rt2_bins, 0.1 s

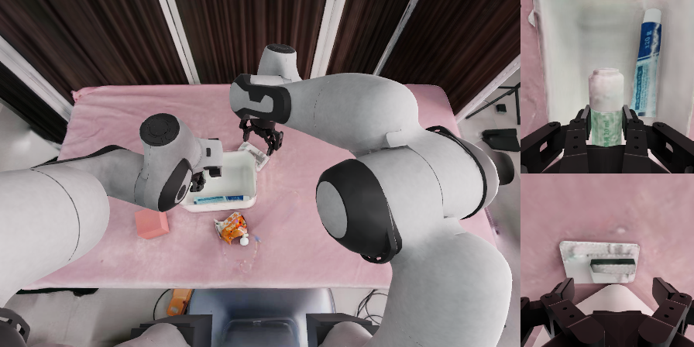R 584 -13 69, -28 21 -94, -60 -80 0, 85. L 463 149 127, 16 1 -99, -99 -6 -16, 31. Camera 146 -40 862, 40 2 -92, -1 -100 -3

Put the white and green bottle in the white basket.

0 127 128 127 128 128 128 0 129 128 112 128 128 128 255
